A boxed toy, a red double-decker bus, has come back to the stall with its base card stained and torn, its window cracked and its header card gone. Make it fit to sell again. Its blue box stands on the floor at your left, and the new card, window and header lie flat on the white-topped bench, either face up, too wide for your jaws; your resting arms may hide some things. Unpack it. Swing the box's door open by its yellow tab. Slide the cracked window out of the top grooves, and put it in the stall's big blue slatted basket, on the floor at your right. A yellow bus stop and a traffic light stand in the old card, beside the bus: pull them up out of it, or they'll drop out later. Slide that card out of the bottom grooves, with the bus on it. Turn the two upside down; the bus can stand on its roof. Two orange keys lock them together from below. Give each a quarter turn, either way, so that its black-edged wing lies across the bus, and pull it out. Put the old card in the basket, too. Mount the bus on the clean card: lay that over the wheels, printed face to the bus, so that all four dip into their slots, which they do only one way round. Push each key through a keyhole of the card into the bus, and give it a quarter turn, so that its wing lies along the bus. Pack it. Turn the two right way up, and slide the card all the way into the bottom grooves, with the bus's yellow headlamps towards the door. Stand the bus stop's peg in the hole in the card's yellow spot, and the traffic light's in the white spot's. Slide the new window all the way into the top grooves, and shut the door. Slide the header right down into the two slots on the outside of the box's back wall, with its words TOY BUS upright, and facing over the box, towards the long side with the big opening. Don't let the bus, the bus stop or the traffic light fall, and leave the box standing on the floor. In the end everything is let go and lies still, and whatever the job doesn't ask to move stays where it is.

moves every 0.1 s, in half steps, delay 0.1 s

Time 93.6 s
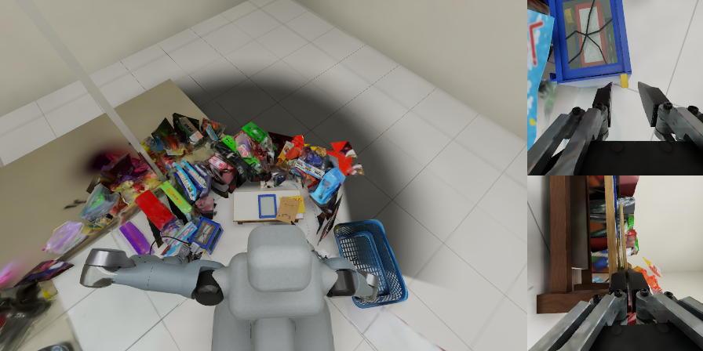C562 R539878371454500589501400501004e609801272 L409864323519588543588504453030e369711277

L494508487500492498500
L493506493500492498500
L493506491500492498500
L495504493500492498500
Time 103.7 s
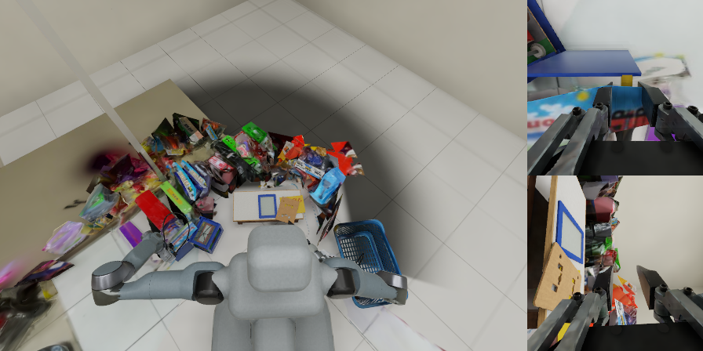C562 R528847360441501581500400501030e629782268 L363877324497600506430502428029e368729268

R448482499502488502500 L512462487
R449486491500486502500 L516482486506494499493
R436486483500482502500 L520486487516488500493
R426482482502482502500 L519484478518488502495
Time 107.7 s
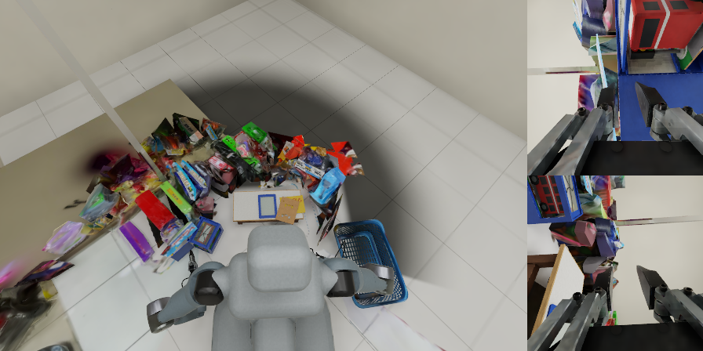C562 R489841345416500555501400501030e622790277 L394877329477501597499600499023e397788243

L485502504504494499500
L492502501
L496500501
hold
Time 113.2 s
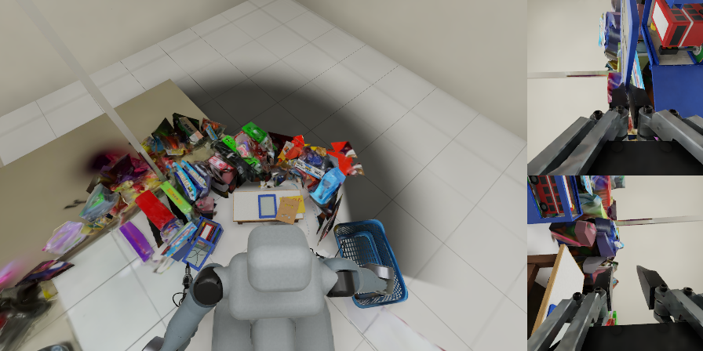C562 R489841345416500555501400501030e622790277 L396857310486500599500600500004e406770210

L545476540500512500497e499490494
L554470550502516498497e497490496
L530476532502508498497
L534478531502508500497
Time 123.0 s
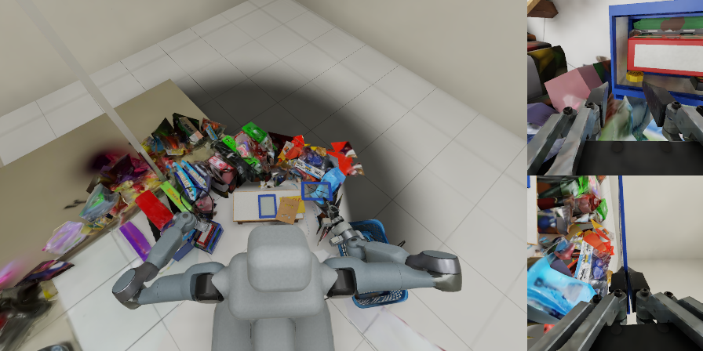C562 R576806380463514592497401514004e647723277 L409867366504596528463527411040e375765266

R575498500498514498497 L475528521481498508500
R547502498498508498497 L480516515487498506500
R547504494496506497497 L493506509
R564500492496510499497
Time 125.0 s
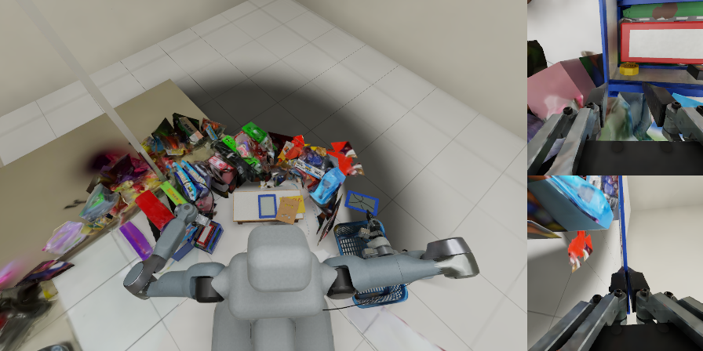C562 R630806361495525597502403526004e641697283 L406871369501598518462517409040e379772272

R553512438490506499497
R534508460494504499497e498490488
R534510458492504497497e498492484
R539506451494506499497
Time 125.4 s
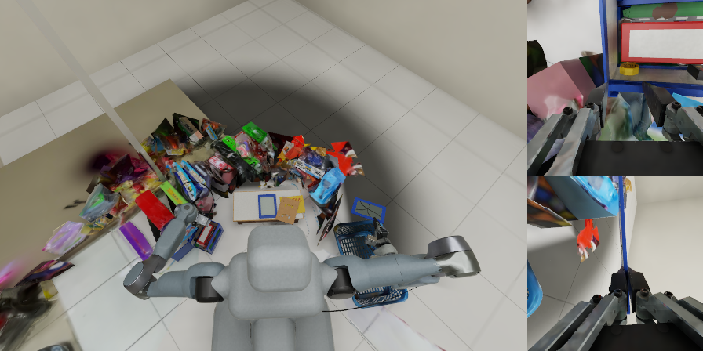C562 R637808352499531595502405531004e640695283 L406871369501598518462517409040e379772272

R548510440492508499497
R534508460494504499497
R532516460492504497497
R537524450490506499497e504506482
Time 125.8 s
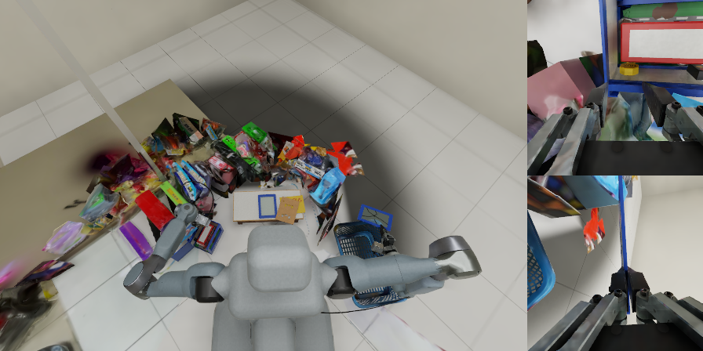C562 R644810343503534594503406534004e640695282 L406871369501598518462517409040e379772272

R541532439488506500497e505508478
R527516461494504499497
R523528467494504499497
R521546462492504499497
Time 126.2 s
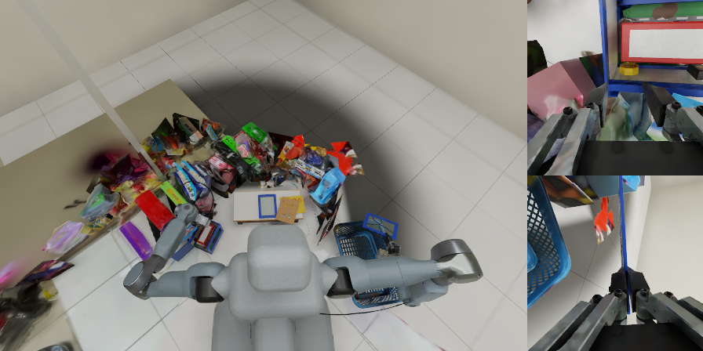C562 R650815334506540592505408539004e641697280 L406871369501598518462517409040e379772272

R523558453488504498497
R516536468490502499497
R509542477492500501497e508522485
R505560478490500501497e513536482
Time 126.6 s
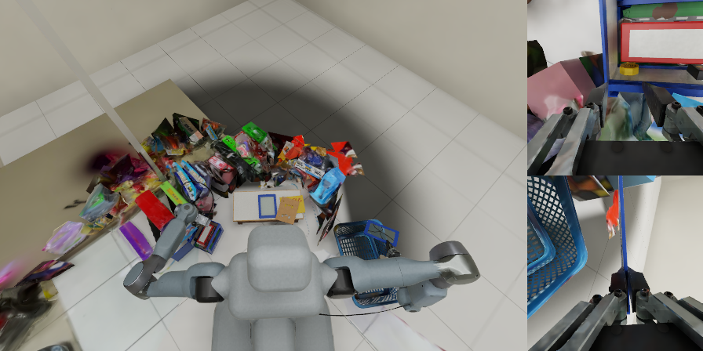C562 R653825328507545589505411545004e643703280 L406871369501598518462517409040e379772272

R503572476490502501497
R506542487494502499497
R502544488492500499497
R500560488490500499497
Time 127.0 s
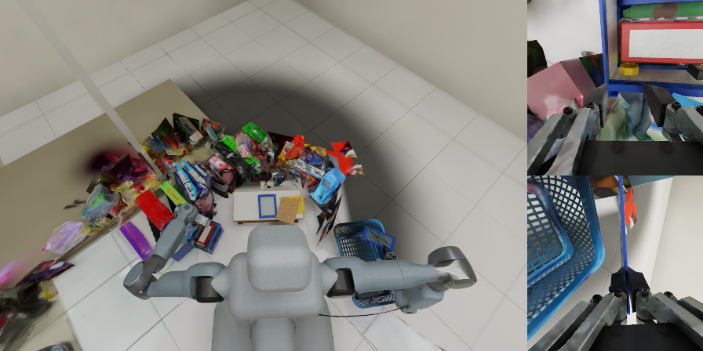C562 R653836324508551586506414551004e646710278 L406871369501598518462517409040e379772272

R493572489492500501497
R497544494
R499544494494500499497
R499560492490500499497
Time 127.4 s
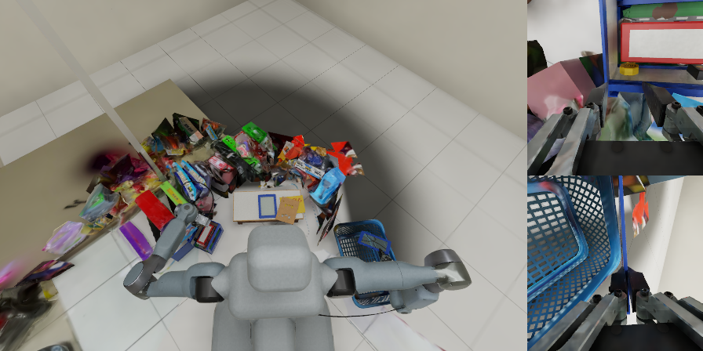C562 R652848322508555583507417555004e647718277 L406871369501598518462517409040e379772272

R493570491490500501497
R499544496
R499544494496498499497
R499560492492498499497
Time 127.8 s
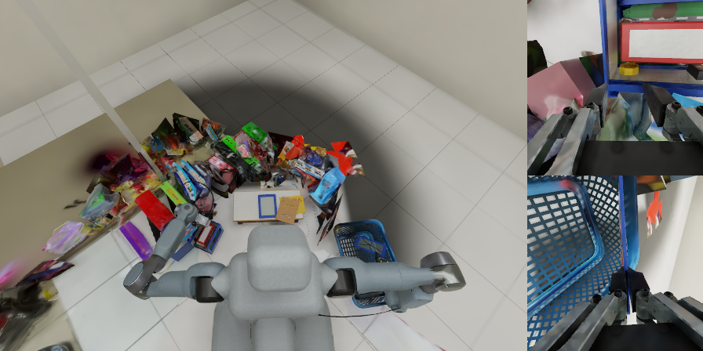C562 R650860320507560580507420559004e647726277 L406871369501598518462517409040e379772272

R493572489490500501497
R499540496
R502540498
R504550499
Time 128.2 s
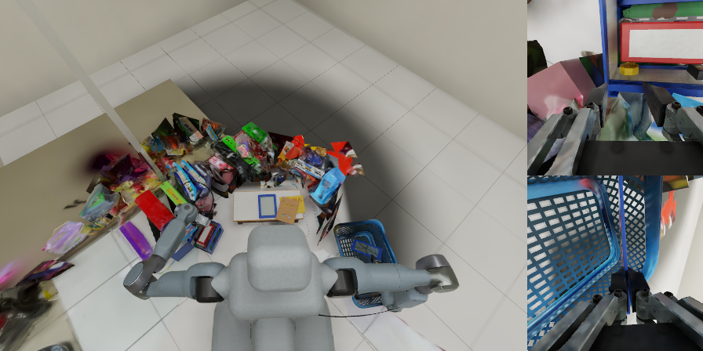C562 R649871319507563577508423563004e647734276 L406871369501598518462517409040e379772272

R500552498498500500497
R506530501
R506524503
R504526501
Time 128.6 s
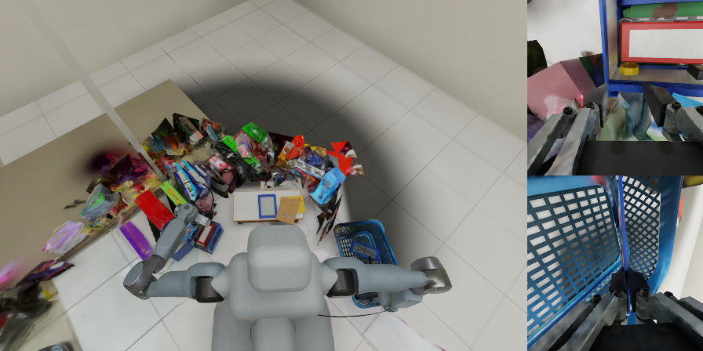C562 R649879319507564577508423563004e647742276 L406871369501598518462517409040e379772272

R502524500
R506518501
R504516501
R504516501
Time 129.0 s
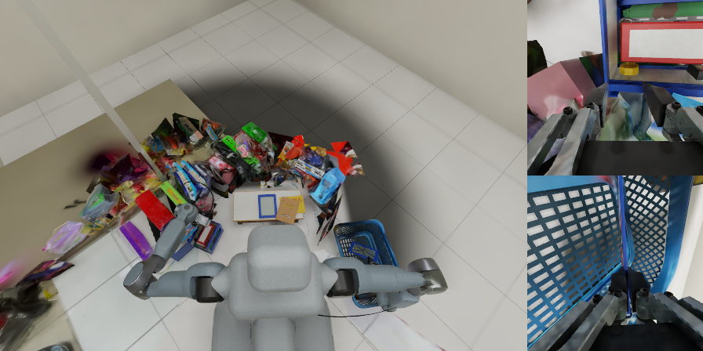C562 R649883319507564577508423563004e646746275 L406871369501598518462517409040e379772272

R504514501
R504514501
R502512500
R502506500
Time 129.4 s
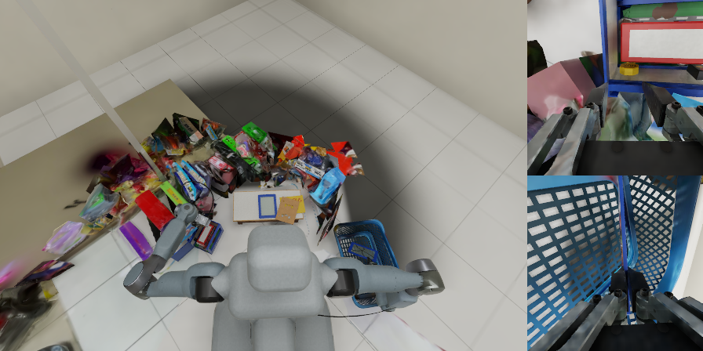C562 R649886319507564577508423563004e645748275 L406871369501598518462517409040e379772272

hold
hold
hold
R502500500498500500527 L500522498
R502500500500500500527 L501546496
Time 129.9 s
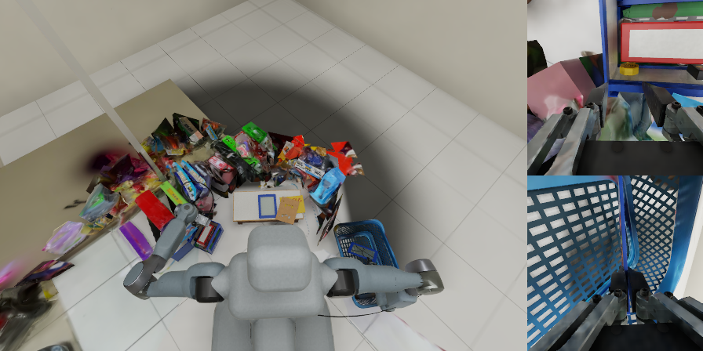C562 R649886318507564576508423564008e645749275 L405872369500598519462518409040e379773272

R502498500500500500521 L501548494
R500500498500500500506 L499540494
R501522496 L498532498
R501544496 L500532498
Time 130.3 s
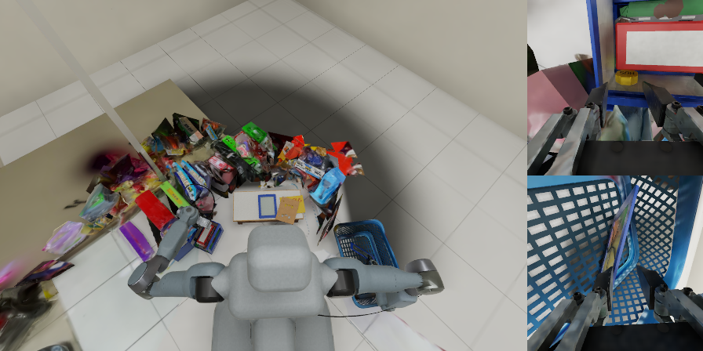C562 R649887319507564577508423563030e645751275 L406881368500598518462517409040e382776272

R499554494 L500532500
R505552493 L500532500
R507552493 L500518500
R507554495 L498506500
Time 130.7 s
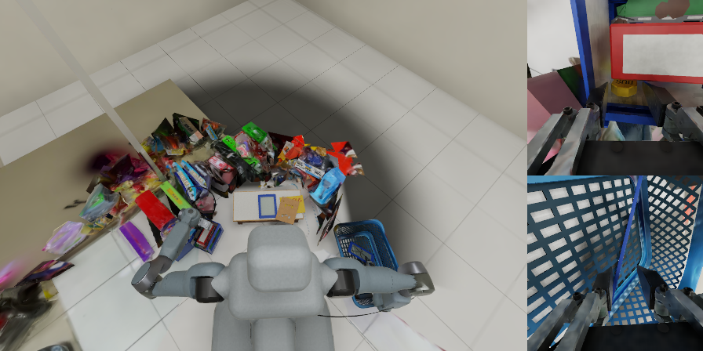C562 R649898318507564577508423563030e642760274 L406886368501598518462517409040e383779273

R510532473 L500500502502502500495
R513510449 L500498502502502500495
R510472455 L500500500500500500490
R501448476 L498500500500500500490
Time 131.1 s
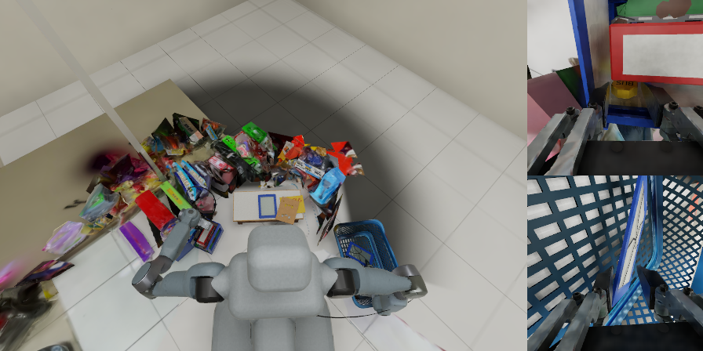C562 R650900312507564577508423563030e640763273 L406886368501598519462518409034e383779273

R499442492 L498500500500500500490
R493468491 L500500500500500500490
R491476491 L500500500500500500495
R495472491 L500500500500500500495
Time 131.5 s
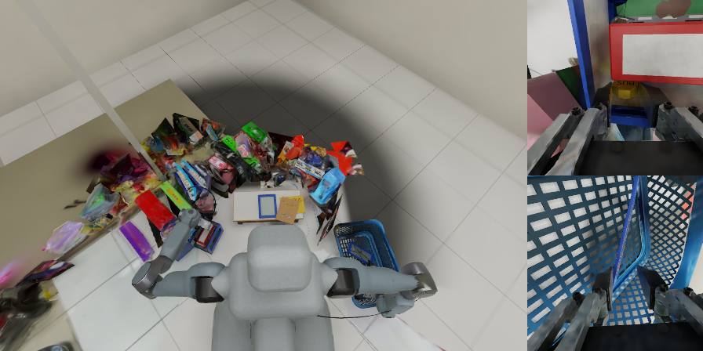C562 R650892312507564577508423563030e643755273 L406886368501598519462518409031e383779273

R499472492 L500498500500500500495
R497478492 L500498500500500500505
R495484493
R497484494
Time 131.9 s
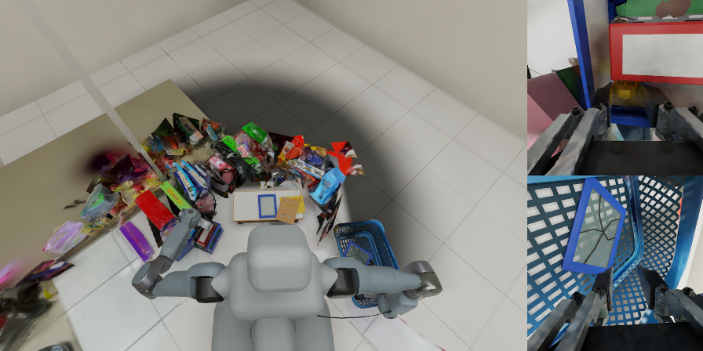C562 R651886312508564577508423563030e645750274 L406886368501598519462518409031e383779273

R497486492
R497486492
R497486492
R497490494
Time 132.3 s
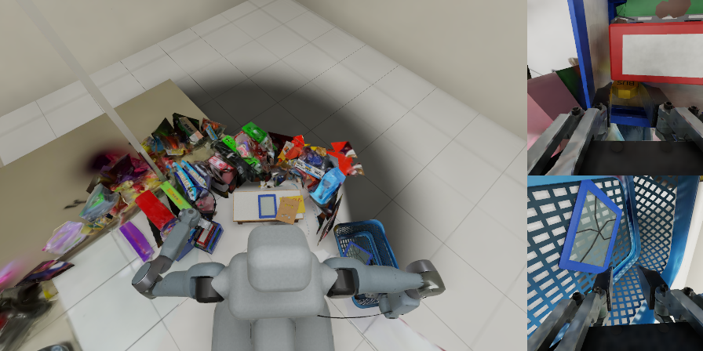C562 R651883312508563577508423563030e645748274 L406886368501598519461518409031e383779273

R497498494
R497500494
R499502494
R499502494
R499500494
R499500494
R499502494
R499502494
R499502494
R499502494
R499502494
R499500496
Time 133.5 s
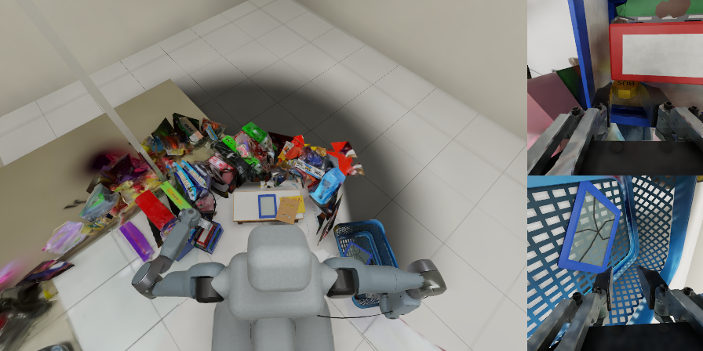C562 R651883311507564577508423563030e646747274 L406886368501598519461518409031e383779273

hold
hold
hold
R498472502487492494500 L500496500492500503500
R497444504476484487500 L500492500485500506500
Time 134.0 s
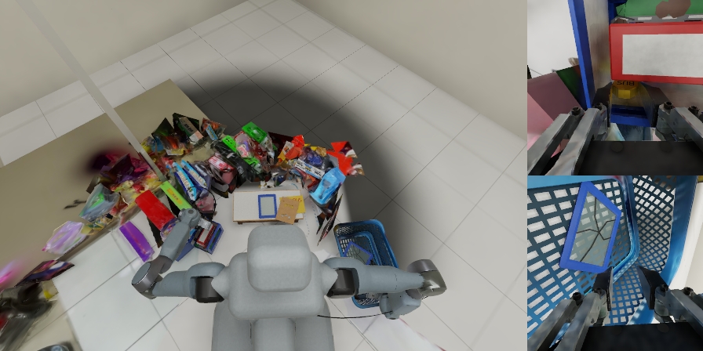C562 R650882310506568573504426567030e646741275 L405886368499599516461515409031e384779274

R502424516476482485500 L501488504483500506500
R487428518475482489500 L501490504483500508500
R487426520475482489500 L501476504487500506500
R489426521475482491500 L502462502492500503500
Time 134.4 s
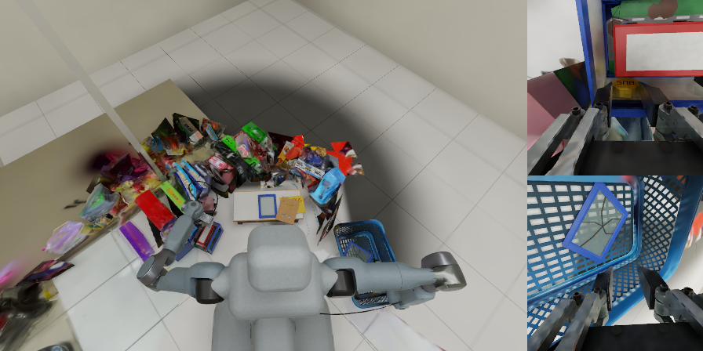C562 R651867311505581559486442580030e646717277 L406882368495600504461502408030e385780280

R489426521477480491500 L502438502e476464513
R491426521477480491500 L503418506e466448510
R489428519477480493500 L501408506
R491426521477478493500 L505410505
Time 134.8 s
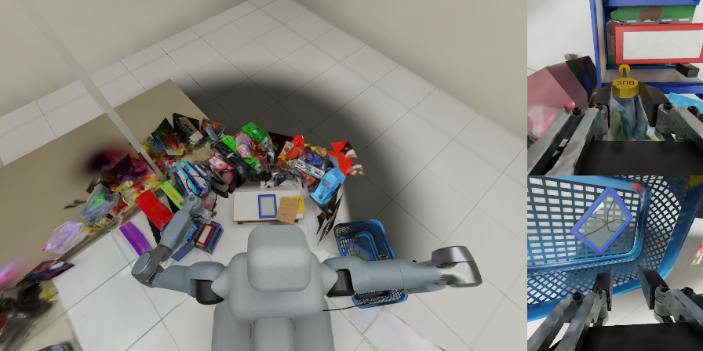C562 R650853313504590543470460587030e640695278 L406868367494600502462500408030e381773283

R492428517475476495500e454412526 L503408504
R491428519475474495500e451420532 L501406508e471438508
R494430515475474495500 L511418510506496497500e469434502
R494430515476476497500 L515432508511492495500
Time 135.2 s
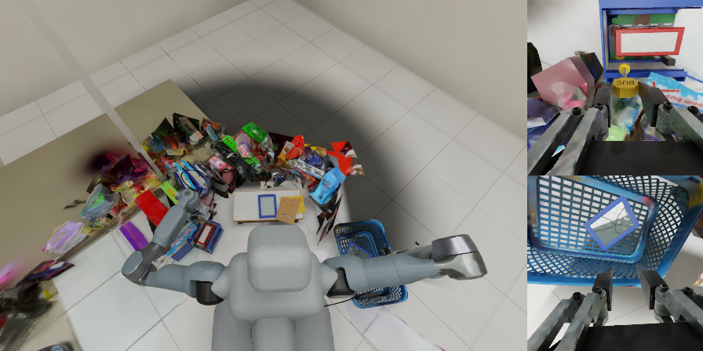C562 R649838315501597524454479586030e631678282 L406849368495600504464502407030e376764282

R496430516476474499500 L534468505517484490500
R496430518476474499500 L541494510522476485500
R500430518476474497500 L546508500521476483500e482464465
R502428516476474497500 L542508502522476485500e484462466
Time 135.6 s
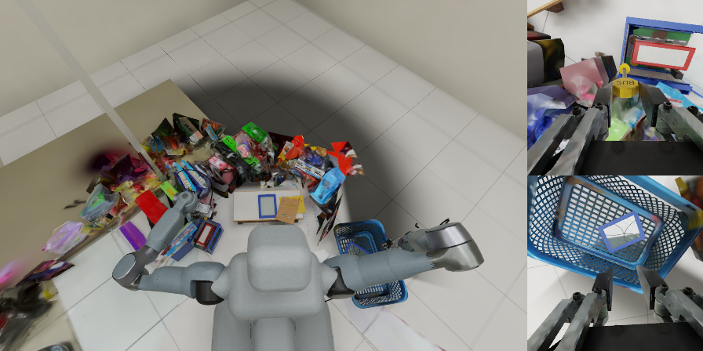C562 R647824316499600505439495579030e622668286 L415845371504598518480519404030e372757277

R502458512486484498500 L540508499520476485500
R504488513e485492522 L547512496519476480500
Re491498519 L544510500521476481500
L545512498519476480500
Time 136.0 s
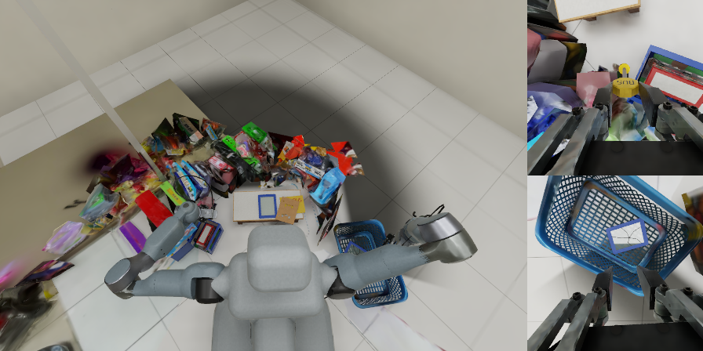C562 R648819317499600499433500574030e617664290 L423847372512593536502536407030e370751270

L545512498519476478500
R501498504 L542512500519478476500
R501498504 L543516498515478476500
L542516500515478476500
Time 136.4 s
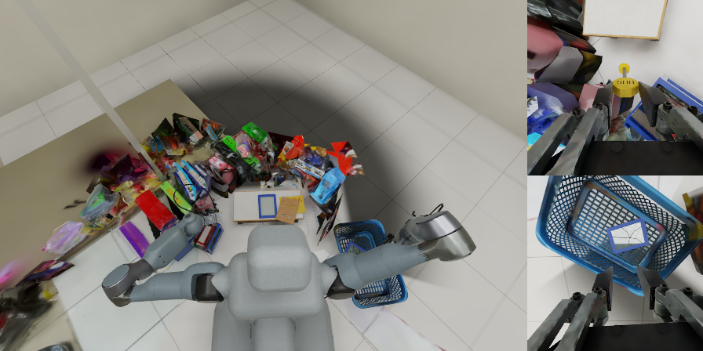C562 R648819317499600499433501574030e616664291 L432849373520584551525546415030e371752265

Re492498513 L546516502516480474500
Re492498517 L546516500516480472500
L542518502516480470500
L540522501514480470500
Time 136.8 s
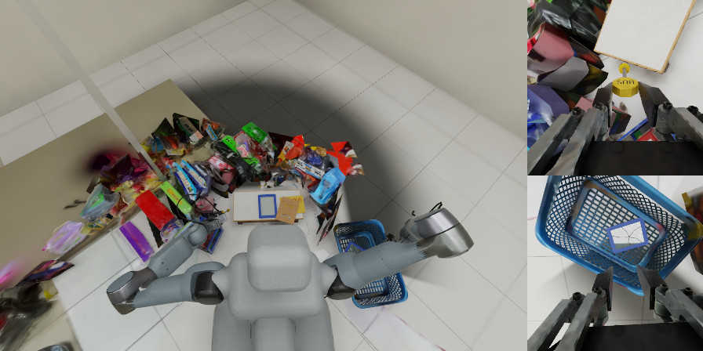C562 R648819317500600499433500574030e615663293 L442851374527571564547549426030e374759258

L538522501514480470500
L540522503514482468500
L538526503512484467500
L536528503512484467500
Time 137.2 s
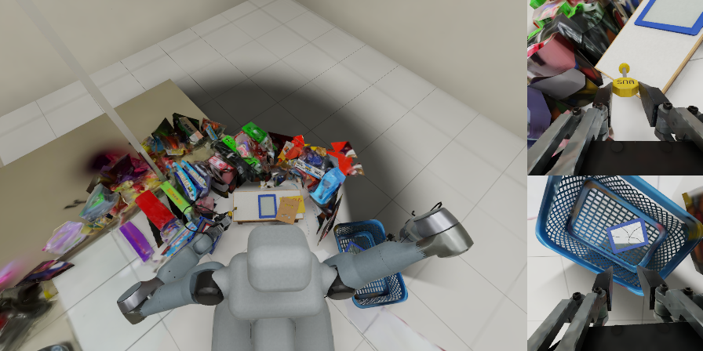C562 R648819318500600499433500574030e615663293 L451853376534556576566543438030e381771250

Re492498513 L538530499510486467500e556566461
Re492498515 L538532499510486467500e559564466
L536530503510486467500
L536532503511488465500
